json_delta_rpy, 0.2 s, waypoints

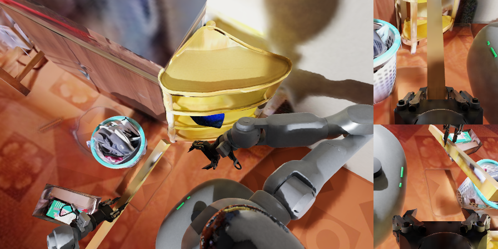R 280 -135 394, 24 51 -82, 95 4 30, 89. L 370 203 248, -1 -76 -65, -99 -9 13, 33. Camera 145 30 1496, 24 -21 -95, -66 -75 0

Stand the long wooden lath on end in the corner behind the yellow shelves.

{"right": {"position": {"x": 4.9, "y": -23.4, "z": 45.5}, "rotation": {"roll": -10.0, "pitch": -3.7, "yaw": 10.4}, "grip": 0.87}, "left": {"position": {"x": 0.6, "y": -22.9, "z": 35.1}, "rotation": {"roll": -6.7, "pitch": -1.3, "yaw": -0.4}, "grip": 0.00}}
